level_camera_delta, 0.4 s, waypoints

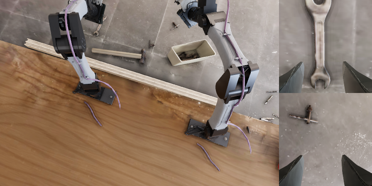R 234 758 546, -29 68 67, 66 -37 65, 42. L -233 877 605, 18 87 45, 93 0 -36, 43. Camera 920, 0 98 21, 100 0 0

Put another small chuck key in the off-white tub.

R481598559483515520501 L500500500500500500499
